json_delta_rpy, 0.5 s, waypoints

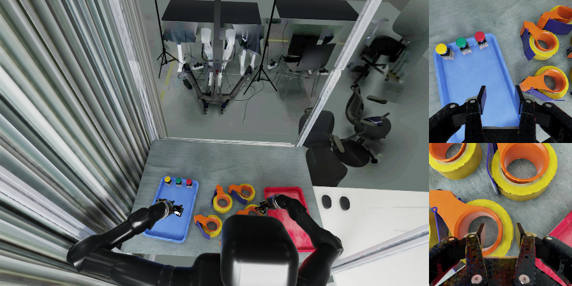R 442 -184 71, 17 44 -88, 75 -63 -17, 46. L 356 269 226, 52 -24 -82, -41 -91 1, 46. Camera -67 69 1284, 62 3 -78, 6 -100 2

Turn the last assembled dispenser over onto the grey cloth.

{"right": {"position": {"x": -57.1, "y": -63.8, "z": 117.1}, "rotation": {"roll": -0.7, "pitch": -9.6, "yaw": -17.9}, "grip": 0.53}, "left": {"position": {"x": 0.0, "y": 0.0, "z": 0.1}, "grip": 0.53}}
